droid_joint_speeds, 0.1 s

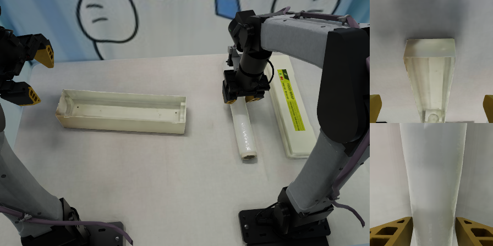R joints 9 106 70 -55 1 8, 319 -179 44, -1 -2 -100, 2 -100 2, 38. L joints 18 113 100 -85 14 -62, 337 298 139, -6 -26 -96, 99 -15 -2, 93. Camera -38 27 637, 44 -8 -89, -9 -99 4

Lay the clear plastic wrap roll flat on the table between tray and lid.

[0.01, -0.01, 0.00, -0.01, 0.00, 0.00, 0.70, 0.00, 0.00, 0.00, 0.00, 0.00, 0.00, 0.01]
